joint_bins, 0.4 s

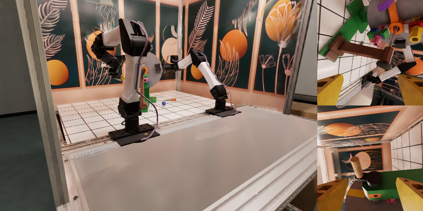R joints -2 134 108 24 -73 92, 584 -183 250, 36 93 -2, -8 1 -100, 70. L joints 8 75 67 -57 58 -28, 284 200 256, 33 -81 -49, 16 -46 87, 78. Camera -667 608 328, 80 -54 -26, -55 -83 0

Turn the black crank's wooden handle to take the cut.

118 123 119 139 118 134 193 128 128 128 128 128 128 216
